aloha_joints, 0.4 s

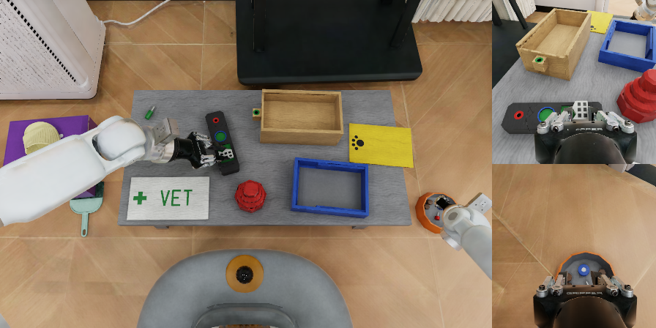R joints -38 30 -45 56 120 0 21, 413 -657 86, 39 -37 -84, -72 -70 -2, 40. L joints -5 -40 69 -90 -54 15 29, 500 50 330, 19 -68 -70, -96 -27 0, 27. Camera 155 -4 1198, 34 0 -94, -1 -100 0
[-0.093, -0.697, 1.198, -1.568, -0.942, 0.270, 0.500, 0.27, -0.666, 0.517, -0.791, 0.970, 2.096, -0.007, 0.361, 0.39]

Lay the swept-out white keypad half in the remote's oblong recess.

[-0.093, -0.697, 1.198, -1.568, -0.942, 0.270, 0.500, 0.00, -0.671, 0.569, -0.751, 0.874, 2.078, -0.060, 0.359, 0.39]
